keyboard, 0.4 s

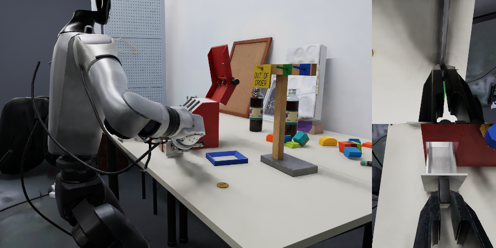R -28 224 806, -24 50 83, 96 0 27, 12. L -259 247 1115, -8 98 20, -96 -2 -30, 3. Camera 259, 0 19 98, 100 1 0

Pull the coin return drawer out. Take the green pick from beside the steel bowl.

R> d19 r3 s57 e1 x12 L> d36 r62 s16 k13 q1 l5 x3
